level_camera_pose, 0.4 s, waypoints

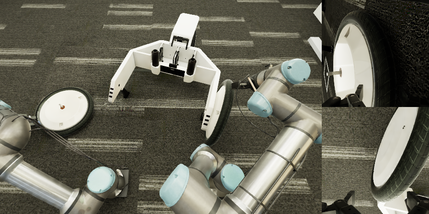R 396 646 485, -4 89 46, -100 -2 -4, 88. L -849 1026 483, 69 60 41, -51 80 -31, 65. Camera 1076, 1 86 50, 100 -1 0
R599661371496589546400498496088 L288756371569560541449580469065

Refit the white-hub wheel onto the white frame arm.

L292760374568561541448580469064
